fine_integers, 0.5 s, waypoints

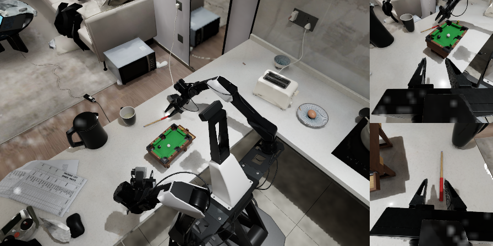R 506 -78 62, 23 79 -56, 96 -29 -1, 37. L 260 278 190, 60 -69 -41, -75 -66 1, 42. Camera -158 469 1154, 41 -42 -81, -72 -69 0
50583,-7796,6240,-19023,-14097,-10016,3653,26024,27787,18967,21078,-9503,13598,4228

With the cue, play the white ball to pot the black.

52571,-9608,3890,-18866,-13886,-10431,3768,26019,27785,18968,21083,-9503,13598,4170
